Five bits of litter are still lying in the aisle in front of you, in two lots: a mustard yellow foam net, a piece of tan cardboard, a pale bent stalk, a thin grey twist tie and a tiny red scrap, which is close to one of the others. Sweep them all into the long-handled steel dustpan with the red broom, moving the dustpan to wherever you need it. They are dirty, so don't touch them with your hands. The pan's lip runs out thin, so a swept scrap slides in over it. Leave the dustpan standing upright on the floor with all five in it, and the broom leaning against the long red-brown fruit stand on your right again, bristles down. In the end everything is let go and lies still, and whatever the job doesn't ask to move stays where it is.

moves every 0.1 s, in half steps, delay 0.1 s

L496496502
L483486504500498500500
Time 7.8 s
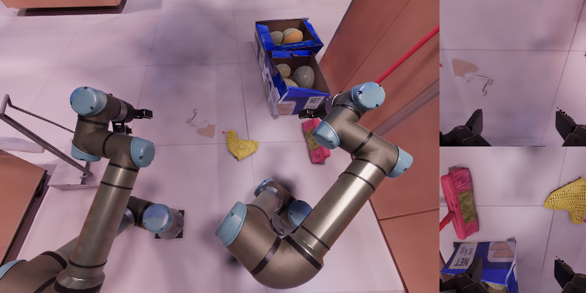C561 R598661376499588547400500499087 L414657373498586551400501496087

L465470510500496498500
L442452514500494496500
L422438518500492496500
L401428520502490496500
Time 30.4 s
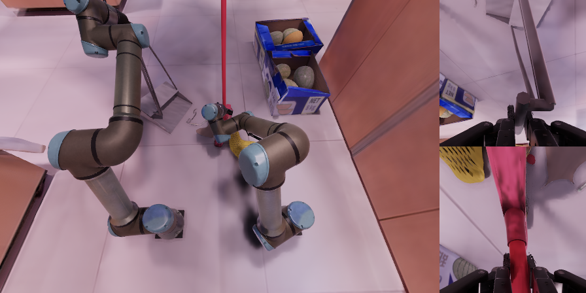C561 R507724440524572565406502533021 L407626474525570566406500535013

R465506504 L525504489
R476506504 L515504491
R476506504 L509504495
R474506503 L502504496
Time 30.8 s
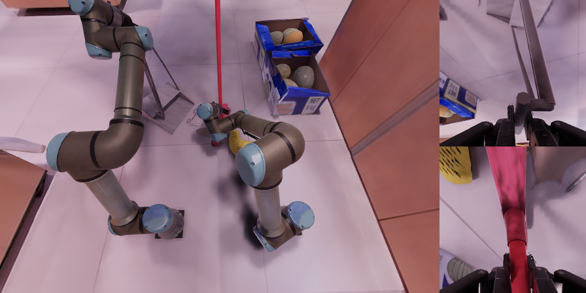C561 R502723441524572565406502533021 L411626472525570567406500535013

R465506504 L502504496
R465506504 L504504496
R463508504 L502506496
R463506504 L504506496
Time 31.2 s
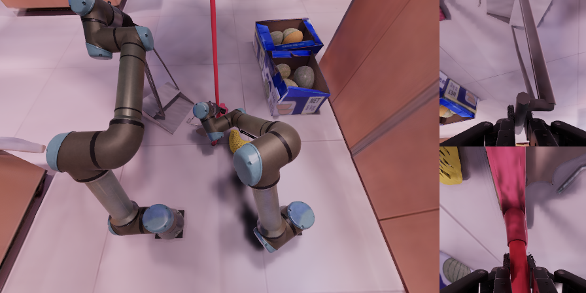C561 R497723442524572565406502533021 L411626472525570567406500535013

R463506504 L502506496
R464506502 L504506496
R474508501 L502506496
R474508501 L502506496
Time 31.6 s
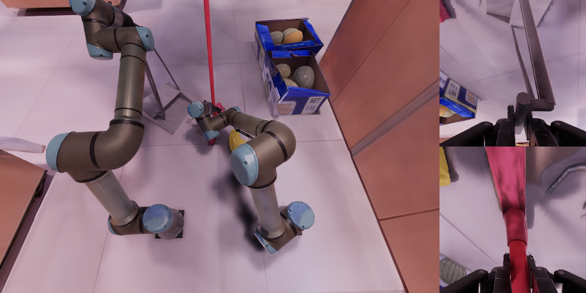C561 R491723443524572565406502533021 L412626472525570567406500535013

R472506503 L500506498
R463506504 L500506498
R463506504 L498506498
R463506504 L498506498
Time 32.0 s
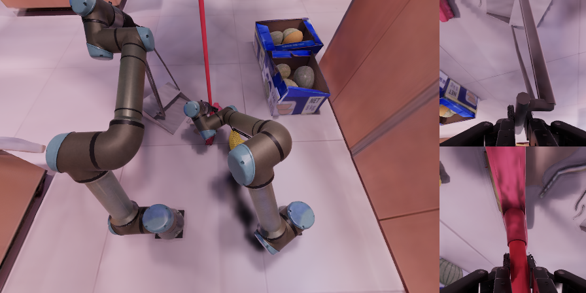C561 R486724444524572565406502533021 L412626472525570567406500535013

R463504504 L498506498
R465504504 L498506498
R465504504 L498506500
R474506503 L500506500
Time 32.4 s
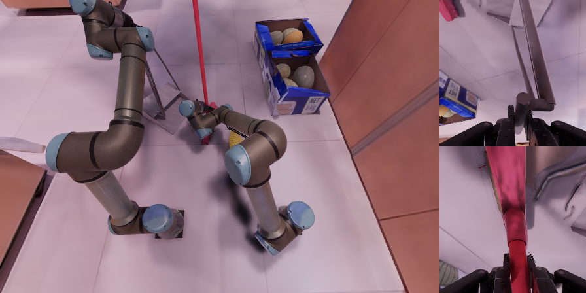C561 R480724445524572565406502533021 L412626472525570567406500535013

R472506503 L500506500
R469506505 L498506500
R463506506 L498506500
R465506504 L498506500
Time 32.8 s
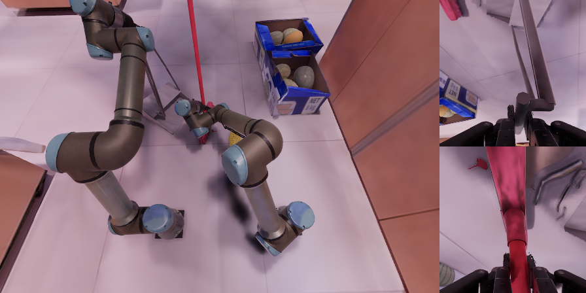C561 R475724446524572565406502533021 L412626472525570567406500535013

R465504504 L500506500
R463504504 L500506500
R463504504 L498506500
R463506504 L498506500
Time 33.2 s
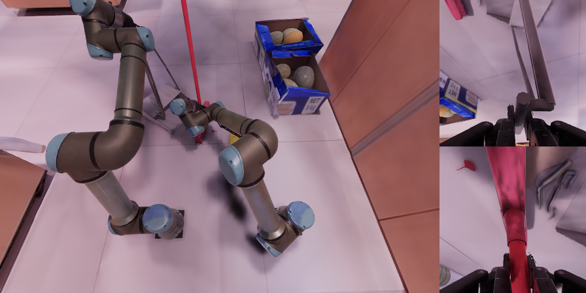C561 R469724447524572565406502533021 L412626472525570567406500535013

R474506503 L498506500
R472506503 L500506500
R472506503 L500506500
R463506504 L498506500
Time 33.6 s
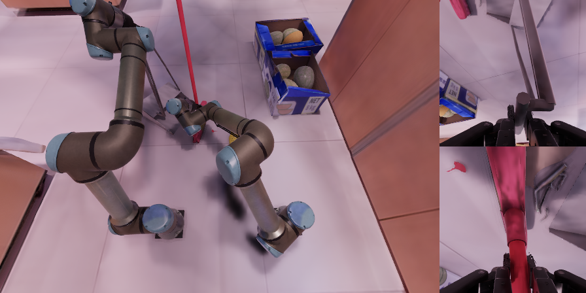C561 R464724448524572565406502533021 L412626472525570567406500535013

R465506504 L498506500
R463504504 L498506500
R463504504 L500506500
R463506504 L500506500
